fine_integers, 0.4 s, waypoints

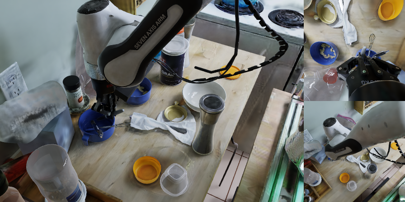R 545 199 67, -2 -1 -100, -5 100 -1, 11. Camera 163 650 713, 34 -62 -71, -87 -49 1
54528,19875,6726,804,-31211,157,1137

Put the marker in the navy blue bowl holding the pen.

54658,19940,6723,931,-31231,94,0
